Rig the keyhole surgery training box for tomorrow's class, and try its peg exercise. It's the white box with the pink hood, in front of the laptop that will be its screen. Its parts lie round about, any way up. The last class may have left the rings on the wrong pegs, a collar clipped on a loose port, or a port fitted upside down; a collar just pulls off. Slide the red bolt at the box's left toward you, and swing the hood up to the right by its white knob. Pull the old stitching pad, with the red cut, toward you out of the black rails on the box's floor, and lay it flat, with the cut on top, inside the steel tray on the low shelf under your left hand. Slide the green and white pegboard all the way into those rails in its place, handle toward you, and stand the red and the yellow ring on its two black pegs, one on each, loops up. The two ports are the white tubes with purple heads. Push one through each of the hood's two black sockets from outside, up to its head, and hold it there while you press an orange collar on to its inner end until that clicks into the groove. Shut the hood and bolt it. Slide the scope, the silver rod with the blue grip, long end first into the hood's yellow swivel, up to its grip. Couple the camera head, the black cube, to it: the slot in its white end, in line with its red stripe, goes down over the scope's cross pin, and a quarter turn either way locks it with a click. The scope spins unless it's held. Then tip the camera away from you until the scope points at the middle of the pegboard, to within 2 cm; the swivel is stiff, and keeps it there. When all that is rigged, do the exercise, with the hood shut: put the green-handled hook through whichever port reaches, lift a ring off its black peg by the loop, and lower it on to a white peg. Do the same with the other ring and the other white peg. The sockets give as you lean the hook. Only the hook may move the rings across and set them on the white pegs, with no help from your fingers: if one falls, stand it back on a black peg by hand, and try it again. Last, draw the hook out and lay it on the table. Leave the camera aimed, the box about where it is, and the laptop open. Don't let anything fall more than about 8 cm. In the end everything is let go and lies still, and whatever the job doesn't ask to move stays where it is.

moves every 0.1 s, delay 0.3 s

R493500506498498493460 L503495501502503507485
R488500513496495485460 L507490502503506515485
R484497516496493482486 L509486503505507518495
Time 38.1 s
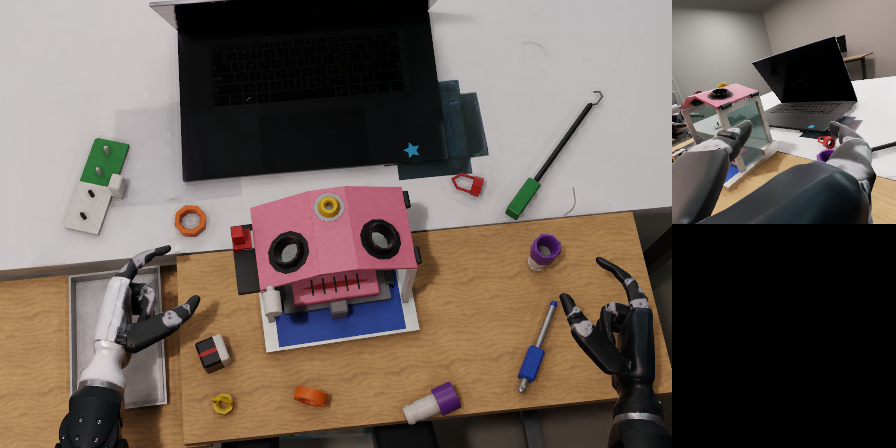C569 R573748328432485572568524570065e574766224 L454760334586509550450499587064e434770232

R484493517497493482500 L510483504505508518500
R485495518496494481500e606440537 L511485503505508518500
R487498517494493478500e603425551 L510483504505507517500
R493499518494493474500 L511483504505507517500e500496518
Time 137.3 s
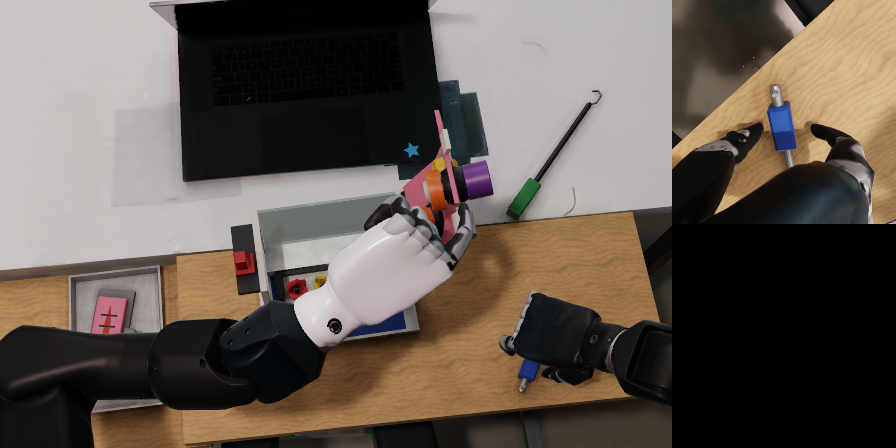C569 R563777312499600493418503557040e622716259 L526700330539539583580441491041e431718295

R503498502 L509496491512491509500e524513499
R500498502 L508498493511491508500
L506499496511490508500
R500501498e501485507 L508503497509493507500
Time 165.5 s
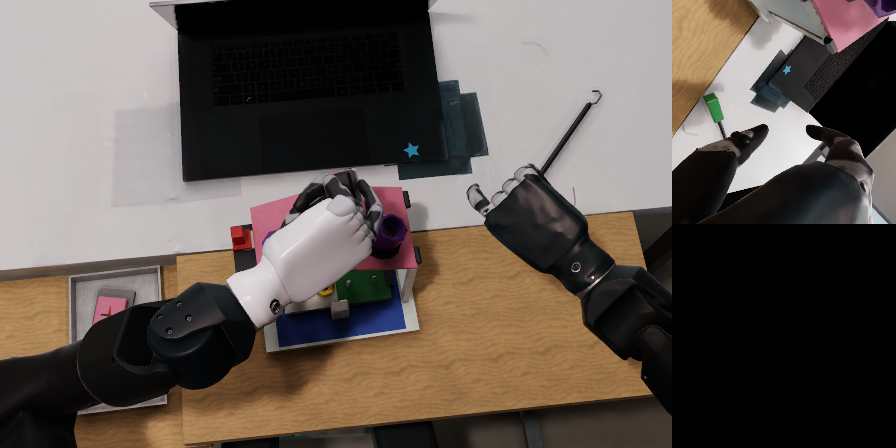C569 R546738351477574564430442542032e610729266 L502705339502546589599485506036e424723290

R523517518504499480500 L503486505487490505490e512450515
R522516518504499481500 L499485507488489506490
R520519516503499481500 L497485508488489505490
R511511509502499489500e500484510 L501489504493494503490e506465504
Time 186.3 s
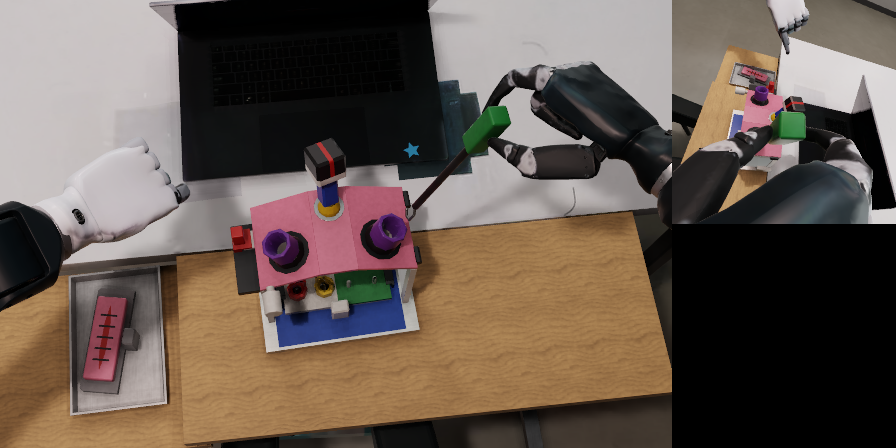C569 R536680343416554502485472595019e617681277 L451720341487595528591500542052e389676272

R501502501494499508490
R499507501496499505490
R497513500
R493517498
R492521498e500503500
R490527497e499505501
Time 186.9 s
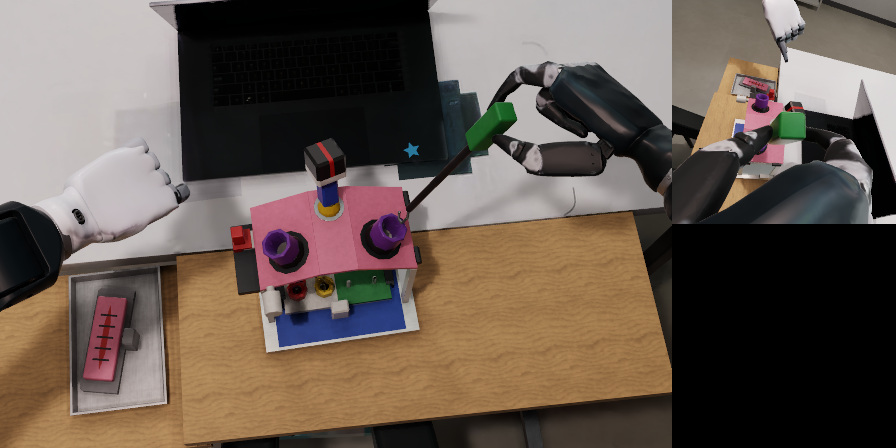C569 R537680344412548501487475596019e617683276 L451720341487595528591500542052e389676272

R490531497
R488534497
R486540497
R492547499493501501490
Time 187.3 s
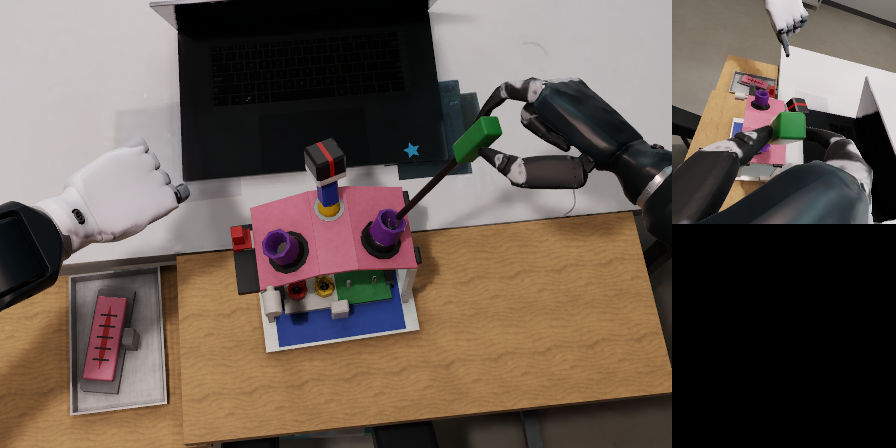C569 R534687344412547501487475596019e617685276 L451720341487595528591500542052e389676272

R498553500487503503490
R501560501483503504490
R500564499482502503490
R497560496484500500490e498516499
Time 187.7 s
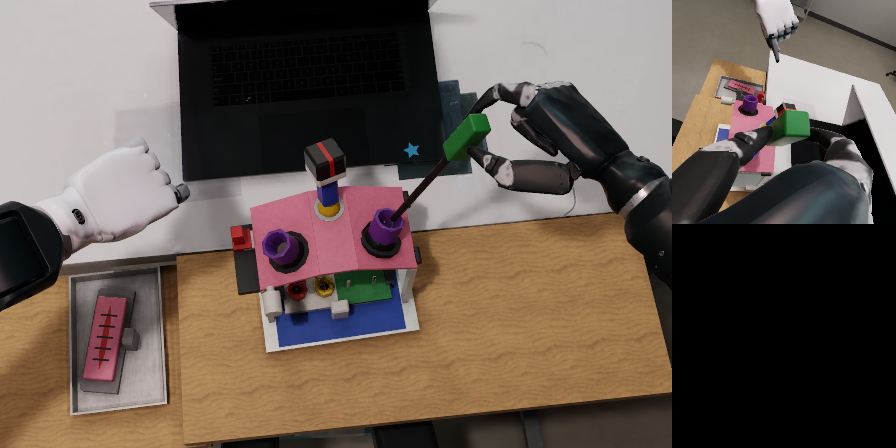C569 R533688346409540507494468594021e616690277 L451720341487595528591500542052e389676272

R497527498493502502490e499506500
R497511500497504502490
R496511498497503501490
R496512498497502501490
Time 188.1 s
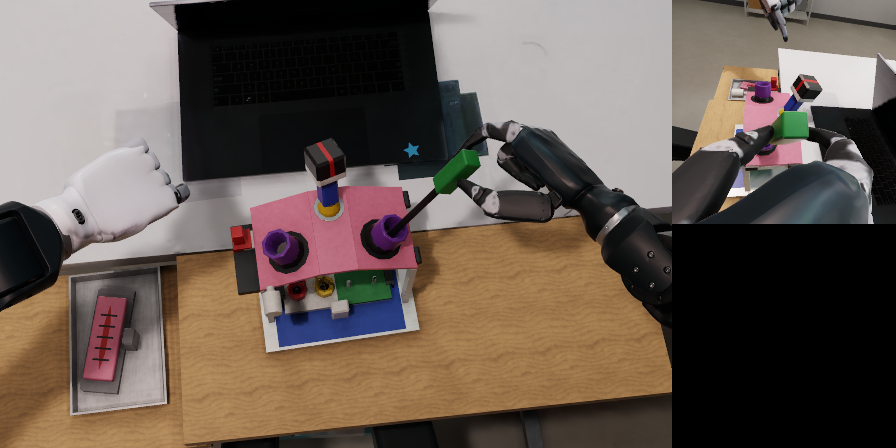C569 R533707346407537503498487599021e616697276 L451720341487595528591500542052e389676272

R496512498497502501490
R496512498497502501490e499498502
R497512498496502501490e499496502
R497510497497501500490
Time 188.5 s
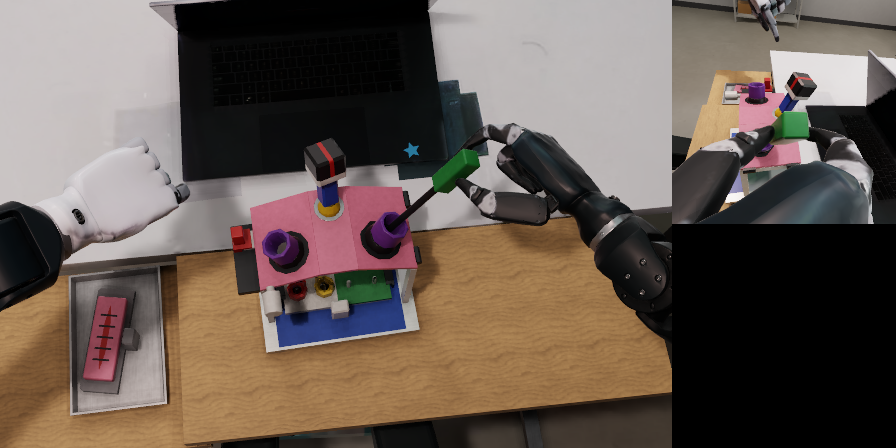C569 R533709346407535507503488599020e616698276 L451720341487595528591500542052e389676272

R497503499
R498502499
R499502499
R499502499
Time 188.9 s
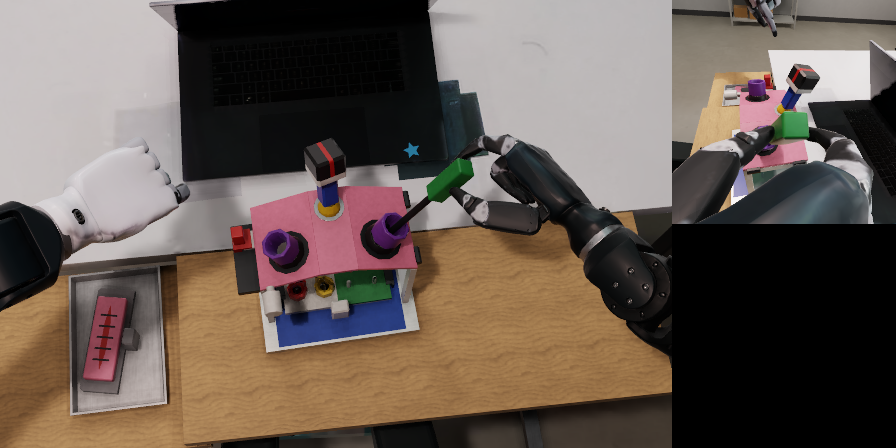C569 R532713345406534509506493600020e615698277 L451720341487595528591500542052e389676272

R499502499
R499502499
R499502500
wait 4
R497509502497500502490
R495518504494499505490
R492525502493498507490
R492528500492498507490
R488524496496499501490
R485517493501500495490
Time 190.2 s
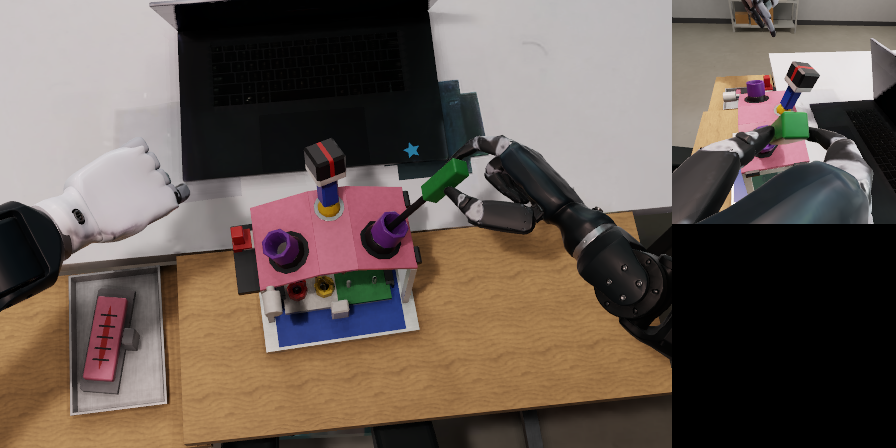C569 R530716347405531507506497600020e614701278 L451720341487595528591500542052e389676272

R486509493503499494490
R489506494502499496490e495493507
R496501497503500498490e499492504
R499497497504500499490
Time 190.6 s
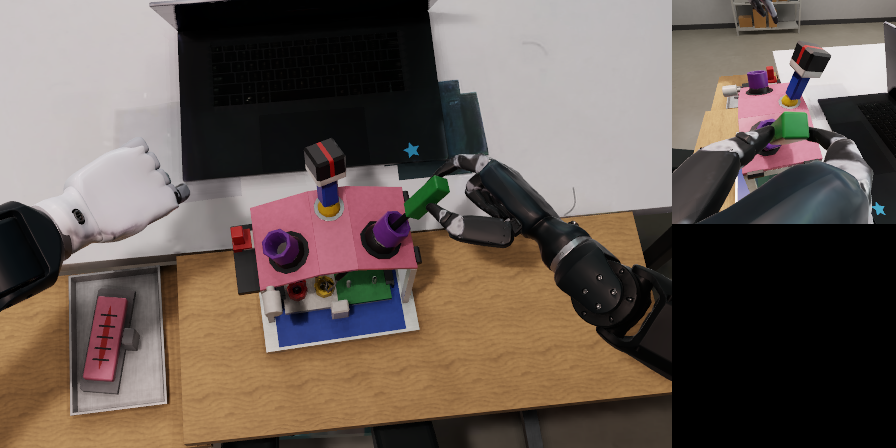C569 R526725345405531505506501600020e612705279 L451720341487595528591500542052e389676272

R501496497506501500490
R501496495507501500490
R502497494507501500490
R502498493507501500490
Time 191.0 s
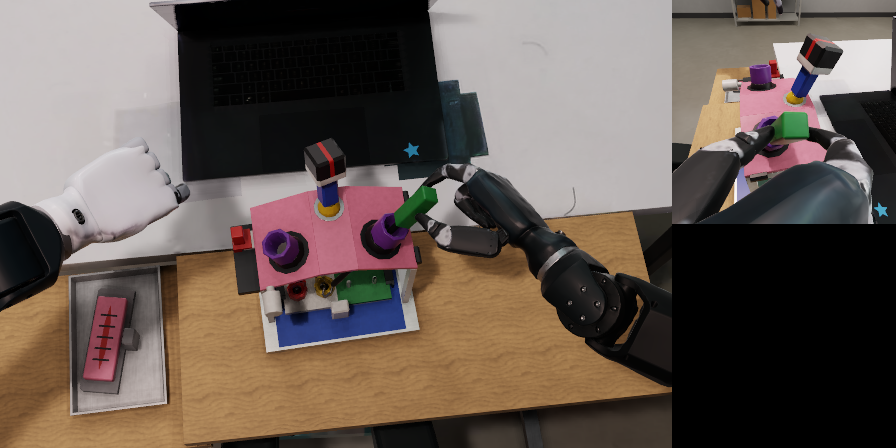C569 R524726344406534507506496600020e611705280 L451720341487595528591500542052e389676272

R501499494505501500490
R500500495504501501490e502497499
R502499498e502494500
R504497500500499501490
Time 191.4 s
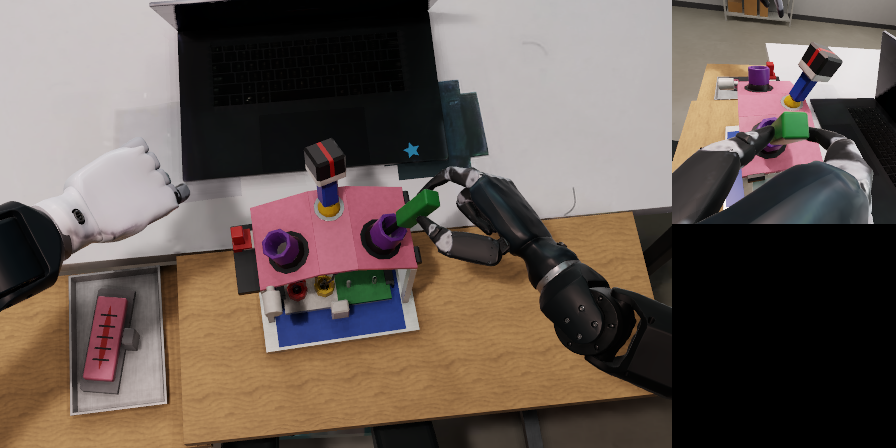C569 R524725342407534512508486599020e612706279 L451720341487595528591500542052e389676272

R508491503500499504490
R510491504499500506490
R512492504498500507490
R511495503498500506490
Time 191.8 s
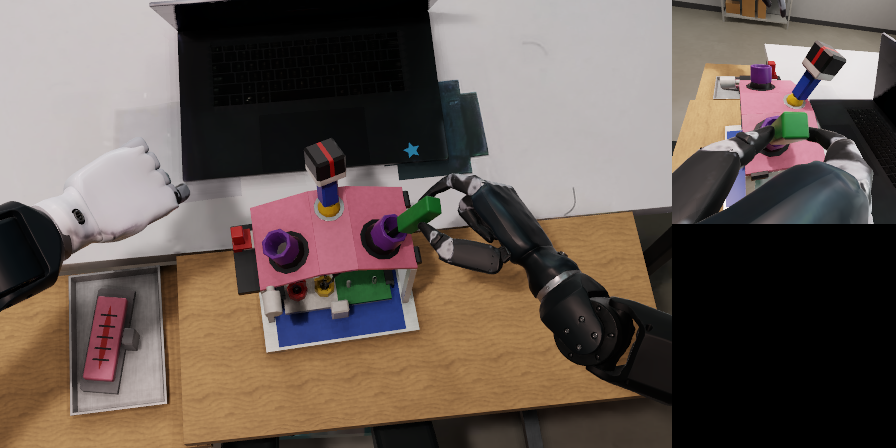C569 R525725341406532513509485599020e612705278 L451720341487595528591500542053e389676272

R511497503498500505490
R507497501499500504490
R507498502499500504490
R507498503498499505490
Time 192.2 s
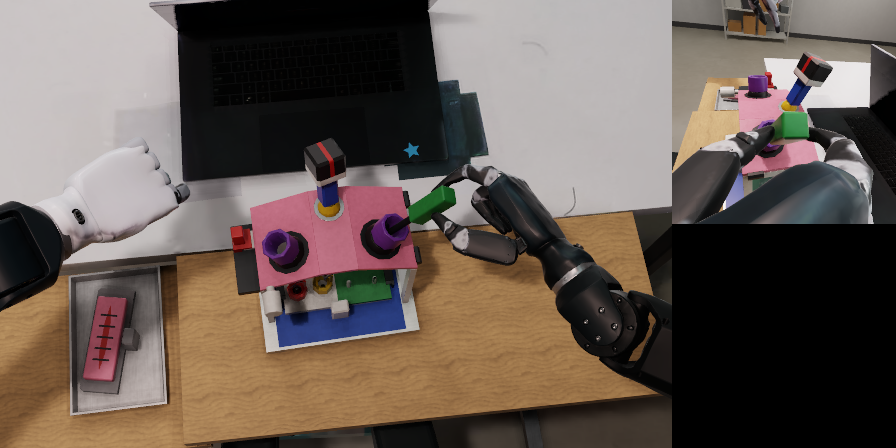C569 R528723343404524512510488599020e614705277 L451720341487595528591500542053e389676272

R509498503497499505490
R509498503498500504490
R506498502
R504499501
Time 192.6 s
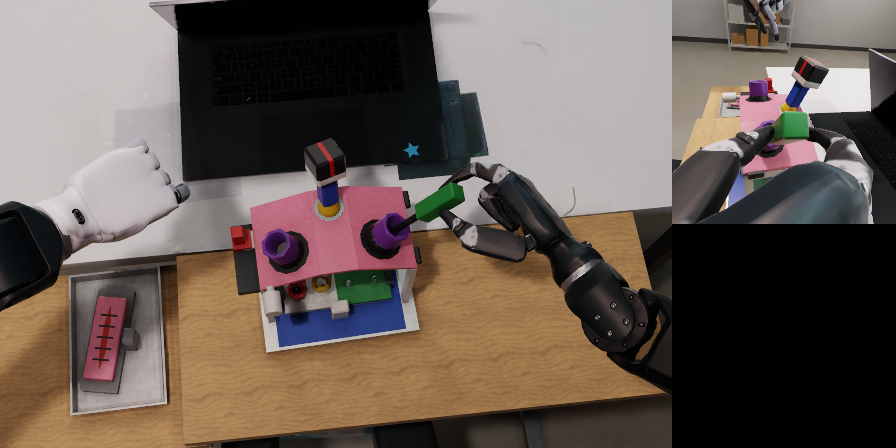C569 R530722343402519511509492599020e615706275 L451720341487595528591500542053e389676272

R502499500
R502499500
R502498501
R502498501
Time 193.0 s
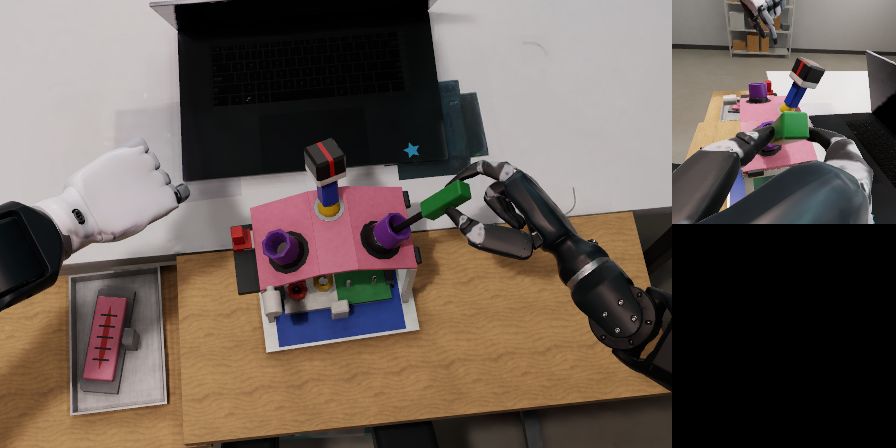C569 R532722344402517510509493599020e615706275 L451720341487595528591500542053e389676272

R502499500
hold
hold
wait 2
R498497499502499498490
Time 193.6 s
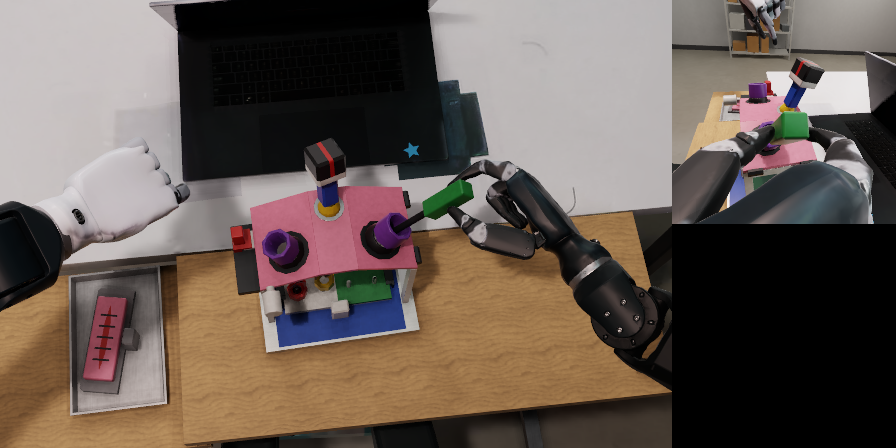C569 R532722344402516511510493599020e616706274 L451720341487595528591500542053e389676272

R495494497503498495490
R493488498504496491490
R492483499506494488490
R491481501507494488490
R490483501505495489490
R489485500504495489490
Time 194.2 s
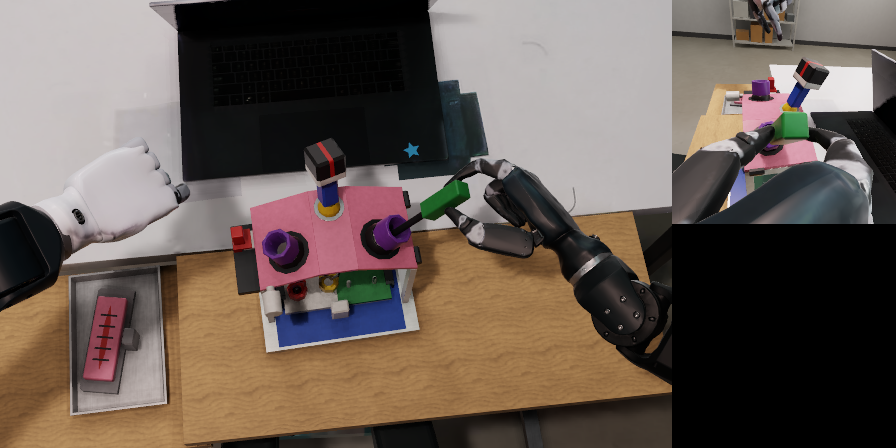C569 R531720343403524508505489599020e616703275 L451720341487595528591500542053e389676272

R489485500505494489490
R487485499505494489490
R485486499505495488490
R483488498505495487490
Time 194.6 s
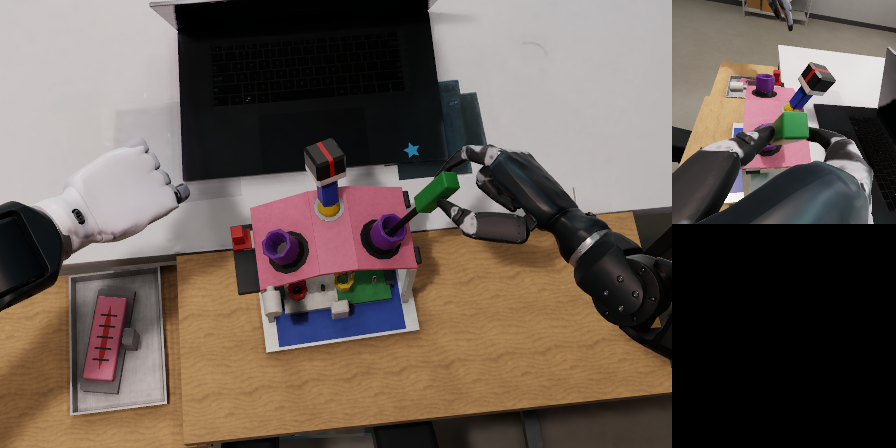C569 R528715343408538502496484599020e614695279 L451720341487595528591500542053e389676272

R481488497504494487490
R482489499504494488490
R483490500504495489490
R485492500503496491490
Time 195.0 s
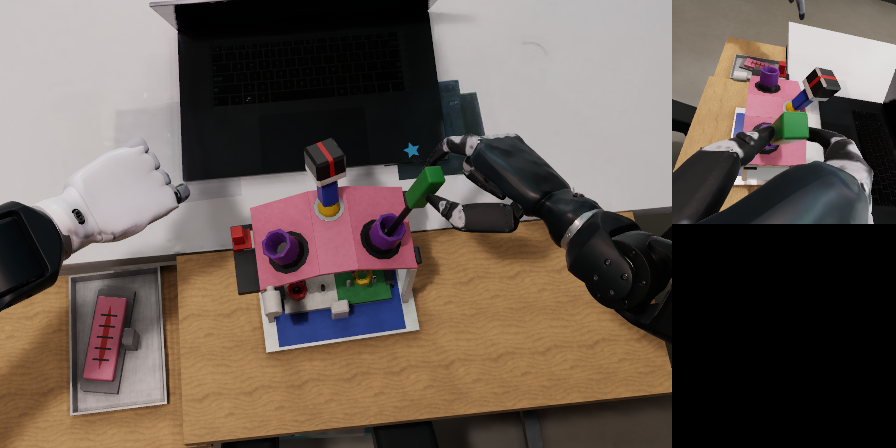C569 R524712343415553499487481597020e612688282 L451720341487595528591500542053e389676272

R487494499502496493490
R489495500502497493490e489479507
R493497500502498495490e491480505
R492496500502498495490
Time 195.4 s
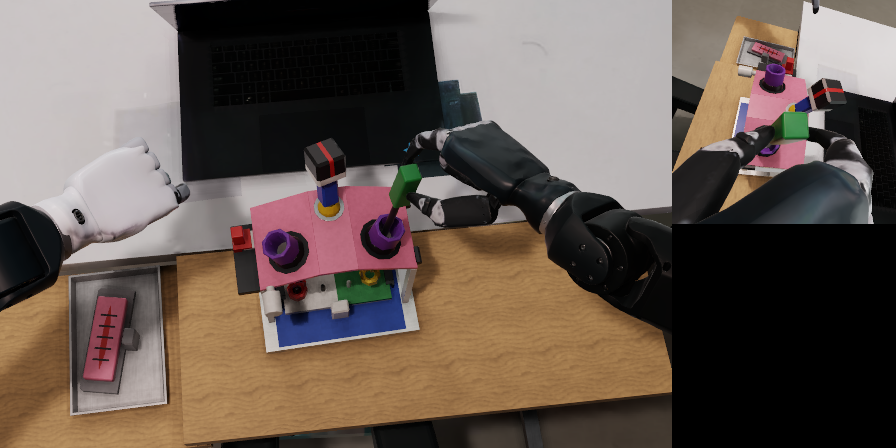C569 R519709342424564496478480596020e607681286 L451720341487595528591500542053e389676272

R491496500502498495490
R490496499502498494490
R493499499501498496490
R496499499e495491502
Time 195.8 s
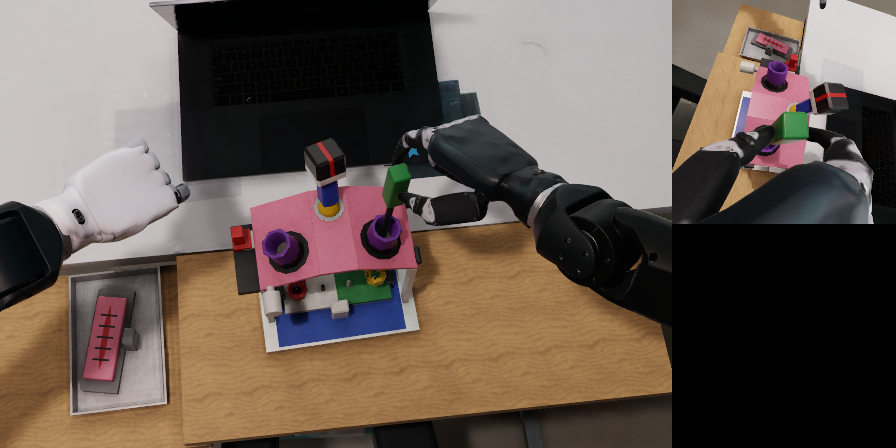C569 R517709342428570495474481595020e604676287 L451720341487595528591500542053e389676272

R498500500e497493501
R498499500
R498498500
R498499500
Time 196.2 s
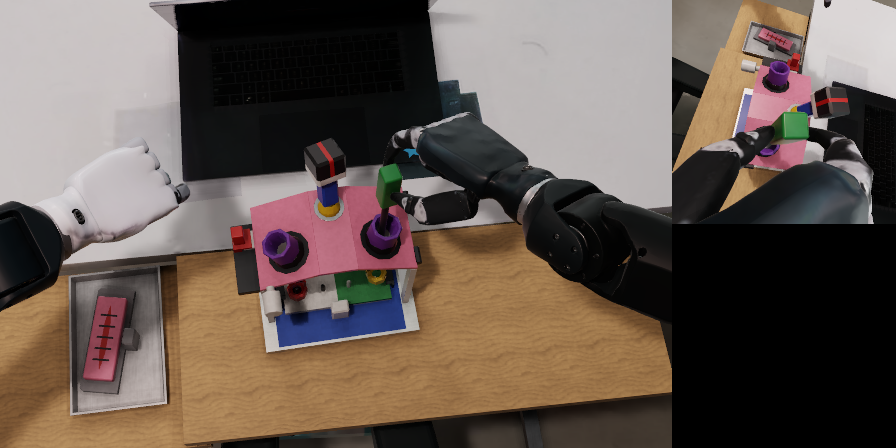C569 R515709342431573494472482594020e602673289 L451720341487595528591500542053e389676272

hold
hold
hold
hold
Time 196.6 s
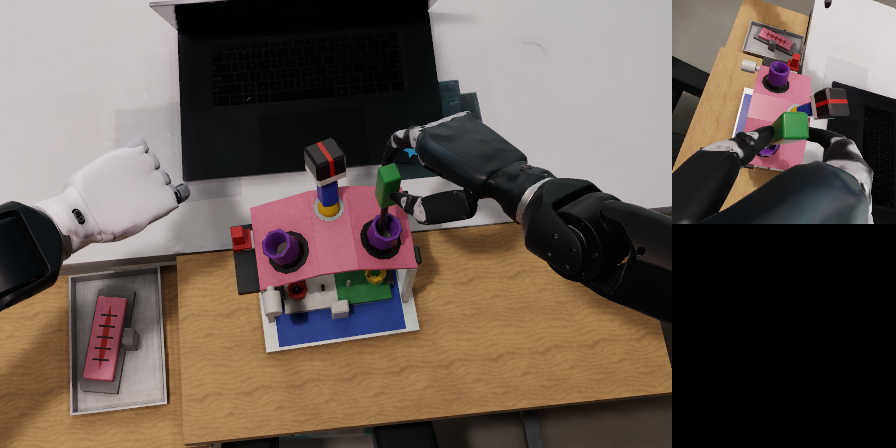C569 R515709342432573494472481594020e602672289 L451720341487595528591500542053e389676272

R499505499
R499510499
R499513498501500500490
R500516497
R500516497e498500501
R500516498e497498502
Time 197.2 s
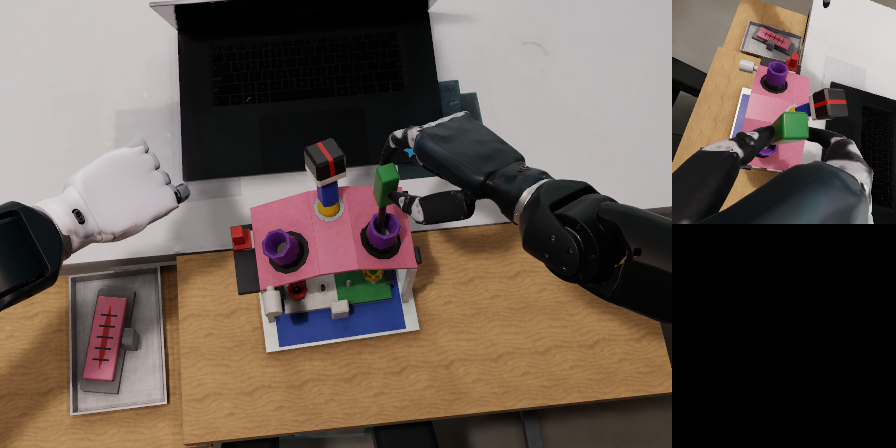C569 R514710342431573495472480594020e601672289 L451720341487595528591500542053e389676272

R500513497
R499508498501499499490
R499507498
R499506498
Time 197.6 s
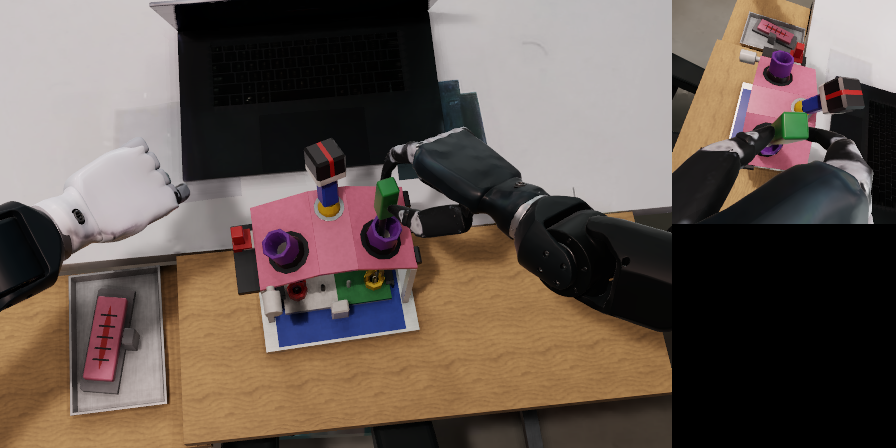C569 R515716342432573495472480594020e601674289 L451720341487595528591500542053e389676272

R499504500498500500490
R499502502496500500490e495492502
R498501504494499499490e492489503
R497499506494499498490
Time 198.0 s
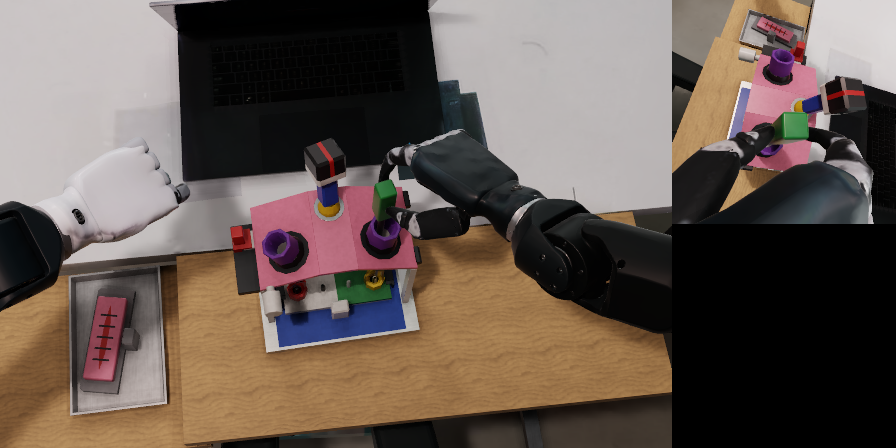C569 R514717341432573496472479594020e600674290 L451720341487595528591500542053e389676272

R497499507493499498490
R497501507492499498490
R497495508493500499490
R496488508494500499490
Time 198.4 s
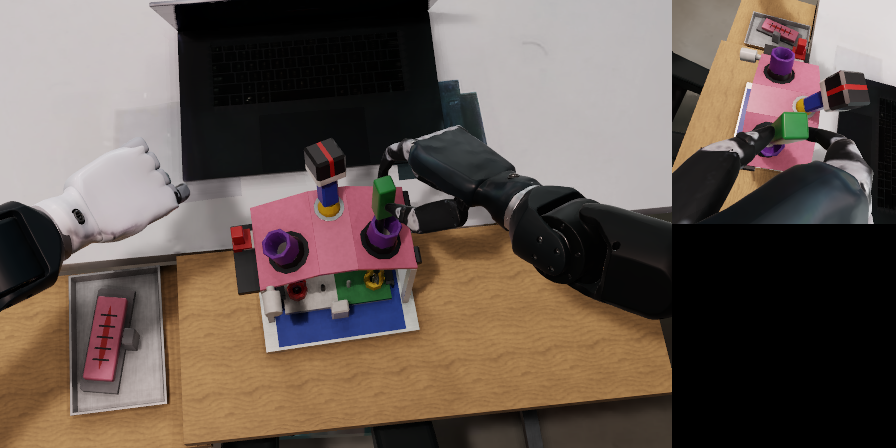C569 R514718343433574489472488595020e598672291 L451720341487595528591500542053e389676272

R497483507497499500490
R497481507499499500490
R504486501502500505490
R511491495506501511490
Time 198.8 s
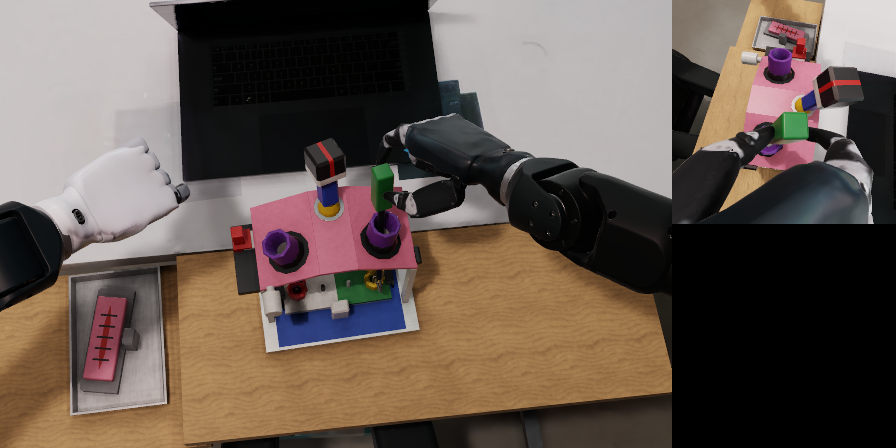C569 R514717346435574482472498596020e595670292 L451720341487595528591500542053e389676272

R518495491506502514490
R522499491505502514490
R515501494503501508490
R513502495502501507490
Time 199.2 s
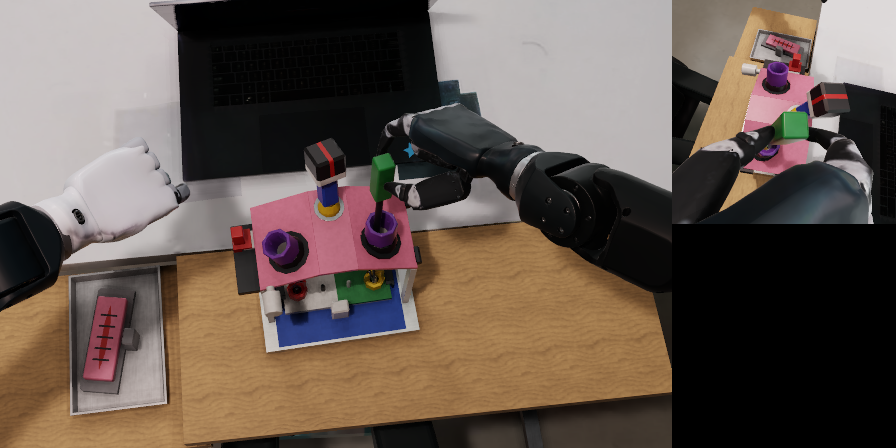C569 R515712346429568485472492596020e598670291 L451720341487595528591500542053e389676272

R512500494504501508490
R512501493503501508490
R510503496501501504490
R507502496501500503490
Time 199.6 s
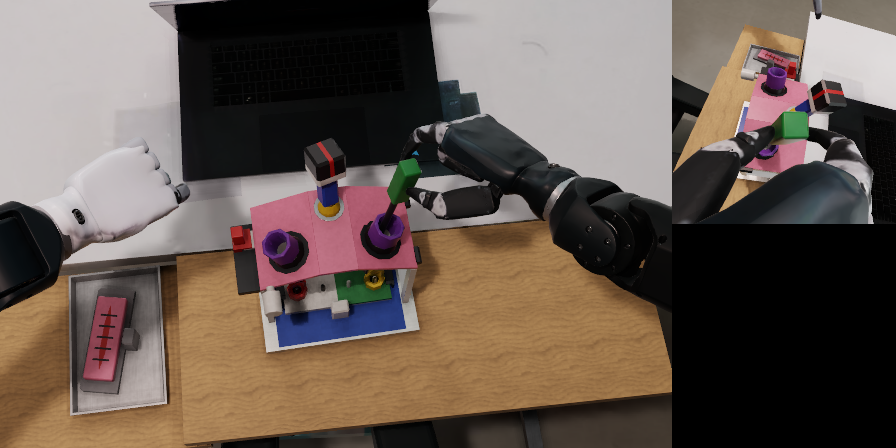C569 R520710344420559490475482595020e605675286 L451720341487595528591500542053e389676272

R506499496502500505490
R508499495502501506490
R510501495502501505490
R509501495502500505490
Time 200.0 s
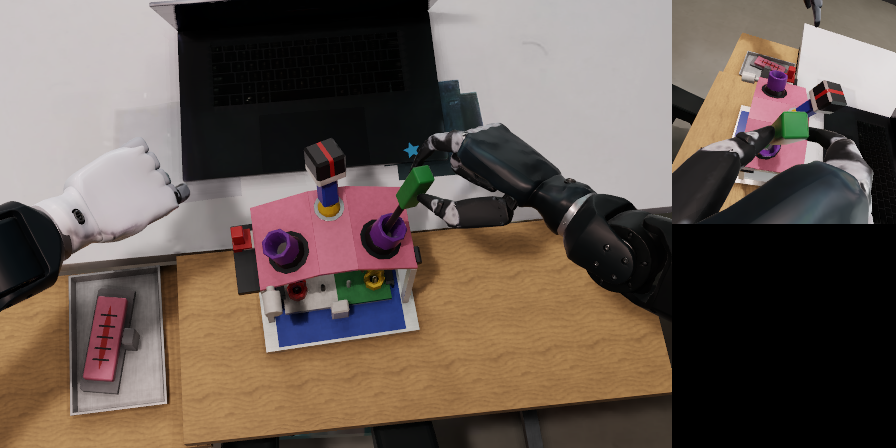C569 R522710342416553493477477595020e609678284 L451720341487595528591500542053e389676272

R507502497501500503490
R504502498
hold
hold
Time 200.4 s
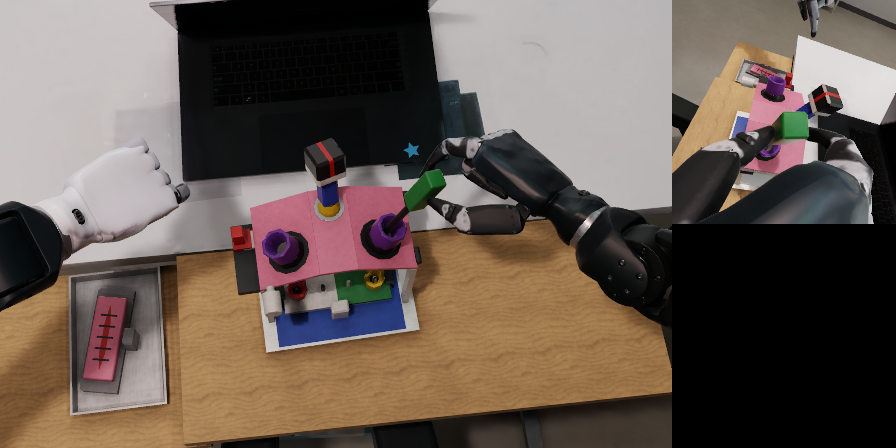C569 R525710341412548495479472594020e612680282 L451720341487595528591500542053e389676272

hold
R503494498
R505488497
R507483499
R507480502
R507478502
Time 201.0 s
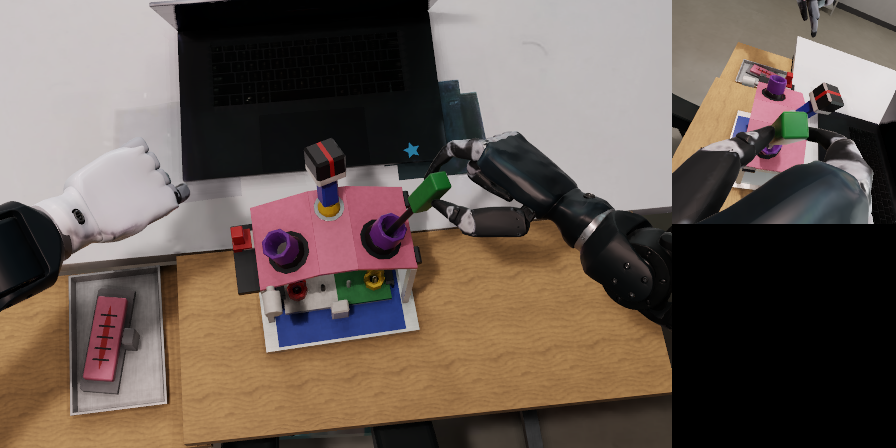C569 R526709340412547495480472594020e613680281 L451720341487595528591500542053e389676272

R506478501
R507478501
R507478501
R508474502
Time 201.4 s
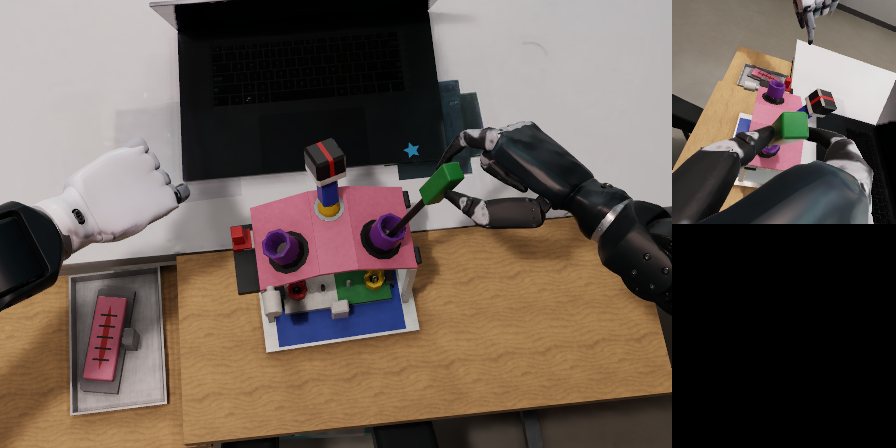C569 R528703340412547495480473594020e614676279 L451720341487595528591500542053e389676272

R509471502
R511465502
R513462502
R512462502e504490491
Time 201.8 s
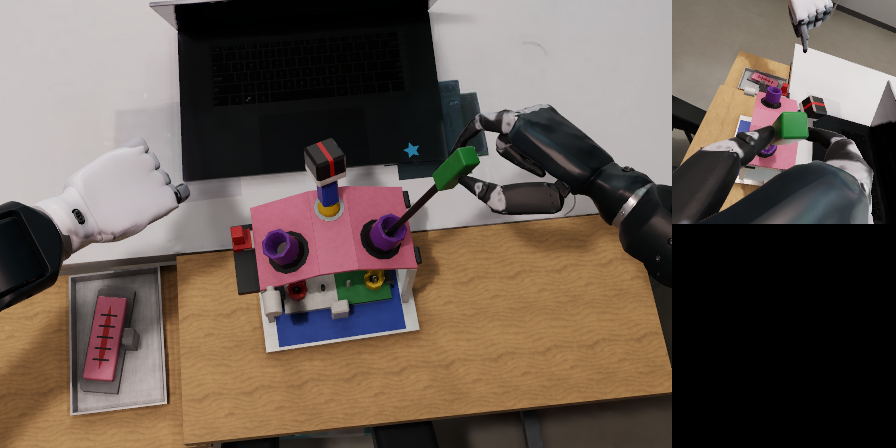C569 R531695341412547494480473594020e615672276 L451720341487595528591500542053e389676272

R511465502e503492493
R493476500501498496490
R475486498501496492490
R472489496502495494490
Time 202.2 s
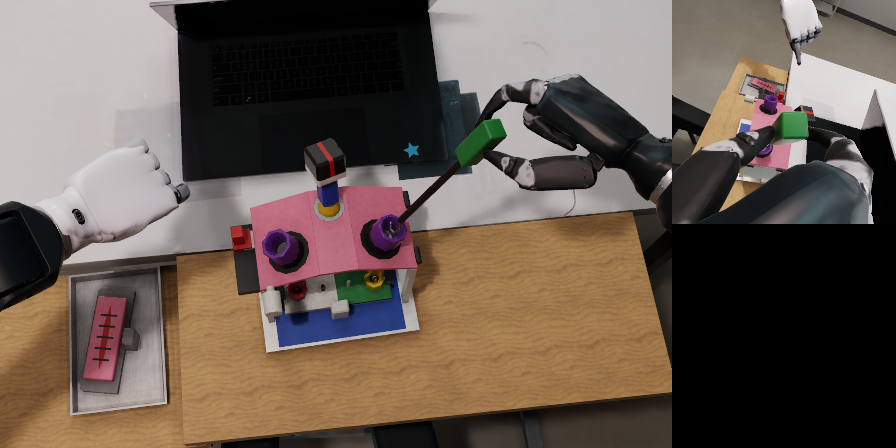C569 R535682341412547494479473594020e616667274 L451720341487595528591500542053e389676272

R467495494502493493490
R464499495501493490490
R459499494501492490490
R470498495501494494490
